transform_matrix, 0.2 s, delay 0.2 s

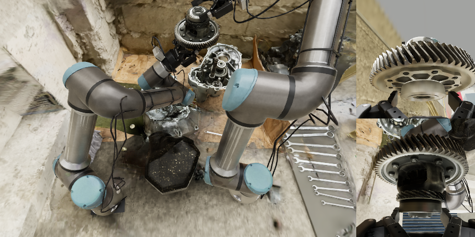R 489 -122 586, -19 88 -43, -98 -21 0, 74. L 490 -137 481, 17 -78 60, -98 -21 1, 88. Camera -135 -19 986, 48 -2 -88, -7 -100 -2
right matrix: 0.091 -0.978 -0.187 0.489 -0.418 -0.208 0.884 -0.122 -0.904 -0.002 -0.428 0.586; gripper: 0.074
left matrix: -0.119 -0.978 0.174 0.490 0.590 -0.210 -0.780 -0.137 0.799 0.010 0.601 0.481; gripper: 0.088

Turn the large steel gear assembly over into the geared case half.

right gripper: 0.034
left matrix: -0.116 -0.978 0.175 0.490 0.593 -0.210 -0.777 -0.137 0.797 0.014 0.604 0.484; gripper: 0.078
